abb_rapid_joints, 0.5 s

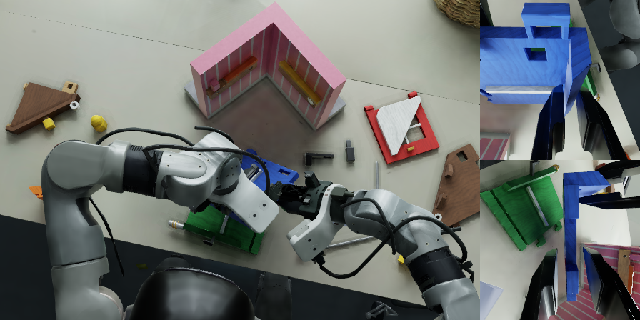R joints -55 -80 60 -10 6 -41 37, 237 -63 131, 8 78 -62, 42 54 73, 23. L joints -103 41 -80 -20 -37 55 -70, 204 10 120, -19 -13 -97, -86 50 10, 10. Camera 77 -32 936, 25 5 -97, 20 -98 0
T_ROB_R: MoveAbsJ [-55.2,-79.9,60.1,-9.8,5.6,-40.7,36.5], vmax, fine, tool0;
T_ROB_R: g_MoveTo 22.7;
T_ROB_L: MoveAbsJ [-102.6,41.4,-80.3,-19.9,-37.4,54.9,-70.0], vmax, fine, tool0;
T_ROB_L: g_MoveTo 10.0;

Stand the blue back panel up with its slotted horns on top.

T_ROB_R: MoveAbsJ [-55.0,-78.1,60.5,-10.7,3.9,-38.3,35.8], vmax, fine, tool0;
T_ROB_R: g_MoveTo 24.0;
T_ROB_L: g_MoveTo 0.0;
